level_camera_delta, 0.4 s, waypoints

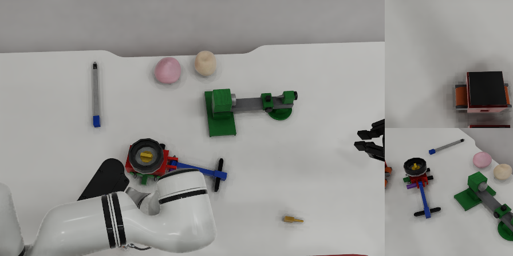R 297 606 278, -61 75 27, 41 0 91, 16. L -123 737 165, -35 93 14, 46 4 89, 52. Camera 796, 0 90 45, 100 0 0

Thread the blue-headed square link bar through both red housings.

R500500500500500500499 L542444482500500500499
